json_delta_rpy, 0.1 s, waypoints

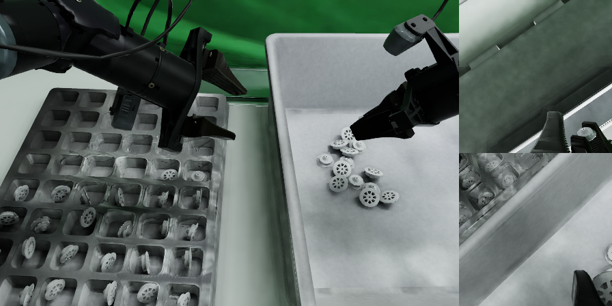R 409 -138 139, 21 63 -75, 75 -59 -29, 27. L 410 38 157, 22 -72 -66, 84 -22 50, 53. Camera 29 33 509, 66 1 -75, 2 -100 1

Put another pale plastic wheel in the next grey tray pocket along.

{"right": {"position": {"x": 1.4, "y": 14.2, "z": 17.3}, "rotation": {"roll": 8.1, "pitch": 4.8, "yaw": -8.2}, "grip": 0.04}, "left": {"position": {"x": -1.7, "y": -23.3, "z": 14.5}, "rotation": {"roll": -3.0, "pitch": -0.3, "yaw": 0.7}, "grip": 0.54}}
